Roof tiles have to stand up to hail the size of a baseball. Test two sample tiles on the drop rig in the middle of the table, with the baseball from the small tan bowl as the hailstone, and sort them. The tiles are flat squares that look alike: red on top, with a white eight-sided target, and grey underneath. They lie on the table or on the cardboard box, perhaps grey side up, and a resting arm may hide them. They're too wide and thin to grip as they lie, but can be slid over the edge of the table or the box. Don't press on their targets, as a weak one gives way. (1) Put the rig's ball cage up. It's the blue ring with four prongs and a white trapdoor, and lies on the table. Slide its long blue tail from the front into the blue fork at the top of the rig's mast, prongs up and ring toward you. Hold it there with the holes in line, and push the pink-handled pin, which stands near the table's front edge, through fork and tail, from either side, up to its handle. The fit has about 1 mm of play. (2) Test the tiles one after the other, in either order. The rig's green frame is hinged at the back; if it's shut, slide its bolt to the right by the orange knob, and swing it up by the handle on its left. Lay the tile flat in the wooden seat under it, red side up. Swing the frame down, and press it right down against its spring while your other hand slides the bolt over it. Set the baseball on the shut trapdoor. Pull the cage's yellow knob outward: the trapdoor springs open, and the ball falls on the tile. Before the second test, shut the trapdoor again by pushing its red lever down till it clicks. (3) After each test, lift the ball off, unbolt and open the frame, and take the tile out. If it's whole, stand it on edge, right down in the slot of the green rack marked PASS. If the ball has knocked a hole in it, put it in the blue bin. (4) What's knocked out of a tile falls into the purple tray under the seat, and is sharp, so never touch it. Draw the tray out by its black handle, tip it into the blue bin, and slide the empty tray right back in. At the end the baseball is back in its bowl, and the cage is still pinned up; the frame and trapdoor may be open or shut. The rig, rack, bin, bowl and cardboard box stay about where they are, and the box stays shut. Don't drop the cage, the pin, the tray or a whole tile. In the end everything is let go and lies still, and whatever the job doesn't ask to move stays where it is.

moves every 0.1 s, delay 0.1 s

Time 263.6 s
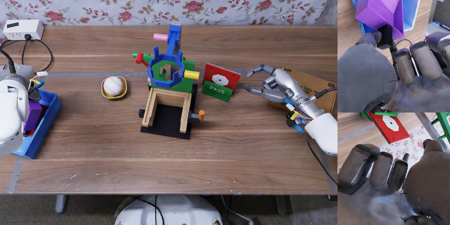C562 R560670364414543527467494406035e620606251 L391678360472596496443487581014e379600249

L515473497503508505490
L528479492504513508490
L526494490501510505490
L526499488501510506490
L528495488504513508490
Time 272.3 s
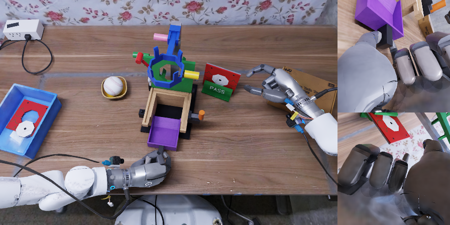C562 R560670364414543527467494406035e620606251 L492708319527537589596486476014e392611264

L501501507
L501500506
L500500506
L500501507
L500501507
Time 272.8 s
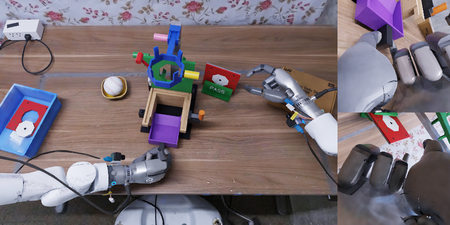C562 R560670364414543527467494406035e620606251 L492709322527537589596486476014e393611265

L501500507
L501500507
L501500507
L501501507
L501501507
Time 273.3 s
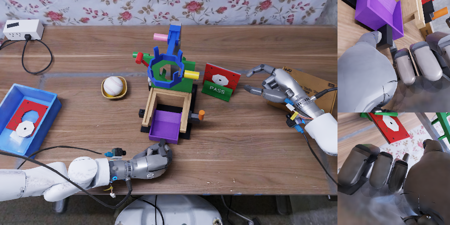C562 R560670364414543527467494406035e620606251 L493709325527537589596486476014e395611266

L501501507
L500501507
L501501507
L500501507
L501501507
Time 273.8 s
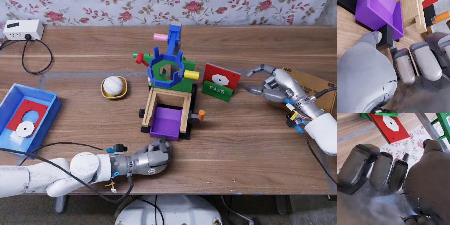C562 R560670364414543527467494406035e620606251 L494709329527537589596486476014e396612267

L500501507
L501501506
L500501507
L501501507
L500501507
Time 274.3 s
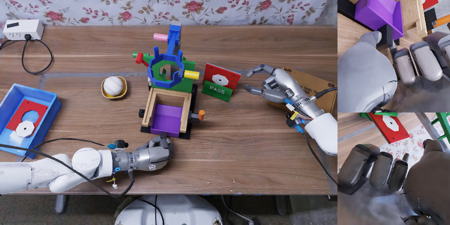C562 R560670364414543527467494406035e620606251 L494709332527537589596486476014e397612268

L501501506
L500501507
L500501506
L500501504
hold
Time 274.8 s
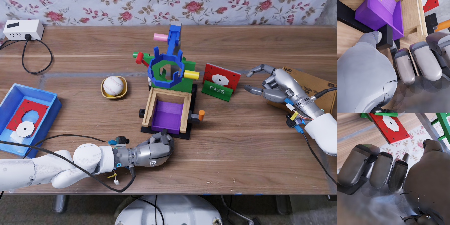C562 R560670364414543527467494406035e620606251 L495709335527537589596486476014e399612269

L500500500
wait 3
L500500500500500500521
L500500500500500500521
L500500500500500500515
hold
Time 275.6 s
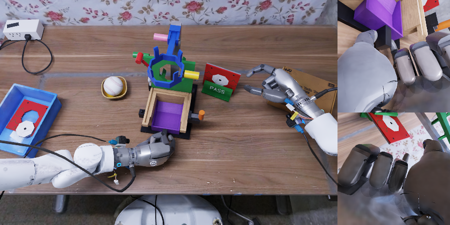C562 R560670364414543527467494406035e620606251 L495709335527537589596486476028e399612269

hold
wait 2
L498498493
L497495486
L496482475
L495470468
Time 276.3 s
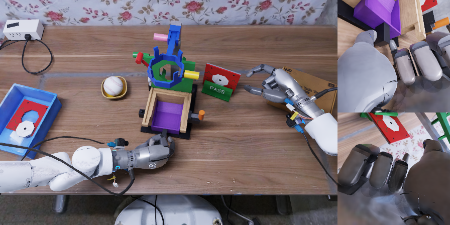C562 R560670364414543527467494406035e620606251 L494707331527537589596487476029e396610268

L496456466
L496449468
L499466481
L501486493
hold
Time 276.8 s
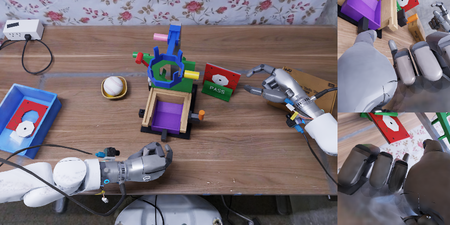C562 R560670364414543527467494406035e620606251 L492690319527537589596486476029e385599260

hold
hold
hold
hold
hold
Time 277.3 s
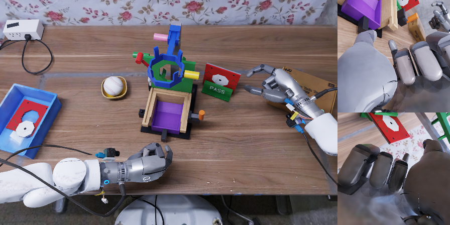C562 R560670364414543527467494406035e620606251 L492690319527537589596486476029e385598259

hold
hold
hold
hold
hold
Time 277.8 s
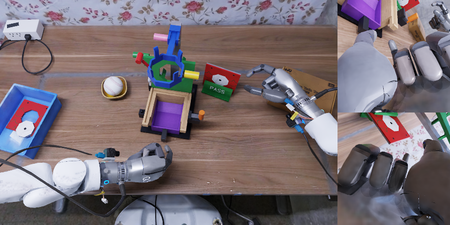C562 R560670364414543527467494406035e620606251 L492690318527537589596486476029e385598259

hold
hold
hold
hold
hold
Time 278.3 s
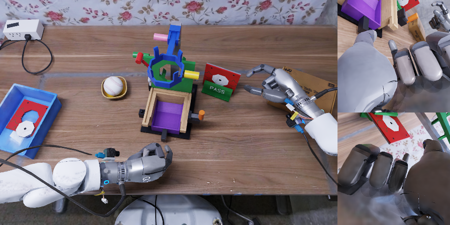C562 R560670364414543527467494406035e620606251 L492690318527537589596486476029e385598259

done
